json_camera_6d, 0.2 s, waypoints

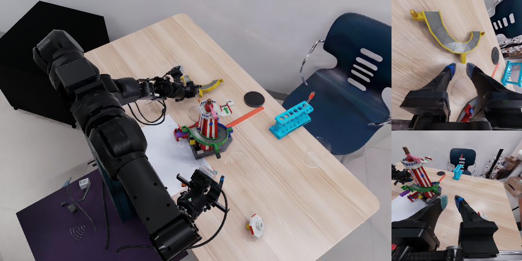R 65 125 998, 59 -47 65, 79 50 -35, 15. L -4 -146 1396, 56 -2 83, 81 -16 -56, 22. Camera 1094, 1 -57 -82
{"right": {"position": [0.065, 0.125, 0.998], "rotation": [0.162, -0.725, -0.670, 0.792, 0.500, -0.350], "gripper": 0.015}, "left": {"position": [-0.004, -0.146, 1.396], "rotation": [-0.144, -0.987, 0.074, 0.815, -0.161, -0.557], "gripper": 0.022}}

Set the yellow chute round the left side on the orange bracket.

{"right": {"position": [0.065, 0.125, 0.998], "rotation": [0.161, -0.726, -0.669, 0.792, 0.499, -0.351], "gripper": 0.015}, "left": {"position": [0.007, -0.148, 1.401], "rotation": [-0.149, -0.985, 0.084, 0.810, -0.170, -0.561], "gripper": 0.021}}
